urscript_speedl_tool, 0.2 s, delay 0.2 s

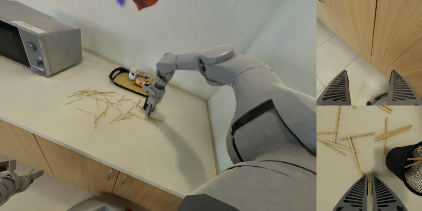R 128 606 622, 0 100 0, 52 0 85, 11. L -392 817 238, -23 85 48, 89 -1 45, 119. Base. Head -33 45. Camera 641, 21 62 76, 95 -32 0

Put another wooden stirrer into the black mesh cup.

speedl(in_tool([-0.003, 0.001, 0.012, 0.00, 0.00, 0.00]), a=5) # right
rq_move(231) # right
speedl(in_tool([0.000, 0.000, 0.000, 0.00, 0.00, 0.00]), a=5) # left
rq_move(2) # left
set_base([0.000, 0.000, 0.00])
set_head([0.00, 0.00])
